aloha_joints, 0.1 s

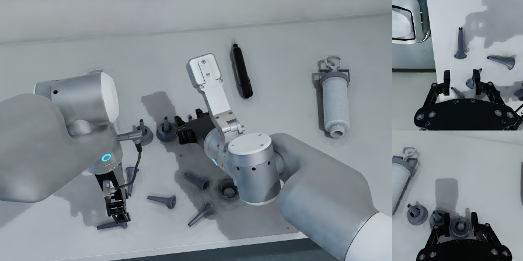R joints 61 4 -73 -47 70 21 -20, 692 32 45, 78 30 -54, 36 -93 0, 32. L joints -106 20 132 -68 124 -33 54, 515 146 69, 1 -9 -100, 99 10 0, 32. Camera 110 57 802, 59 -4 -81, -6 -100 0
[-1.855, 0.346, 2.304, -1.185, 2.170, -0.569, 0.941, 0.46, 1.056, 0.069, -1.279, -0.822, 1.213, 0.365, -0.357, 0.46]

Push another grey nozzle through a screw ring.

[-1.854, 0.346, 2.302, -1.185, 2.172, -0.570, 0.941, 0.48, 1.042, 0.161, -1.272, -0.970, 1.226, 0.397, -0.376, 0.68]
